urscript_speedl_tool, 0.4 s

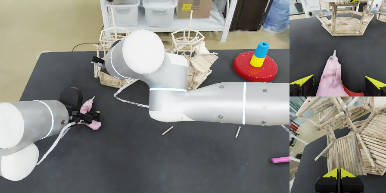R -154 578 646, -41 68 60, 84 54 -4, 3. L -223 673 534, 25 71 66, 94 0 -35, 84. Camera 690, -1 74 67, 100 2 0

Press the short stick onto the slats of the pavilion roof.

speedl(in_tool([0.001, -0.005, -0.002, 0.00, -0.01, 0.00]), a=5) # right
rq_move(201) # right
speedl(in_tool([0.000, 0.000, 0.000, 0.00, 0.00, 0.00]), a=5) # left
rq_move(0) # left
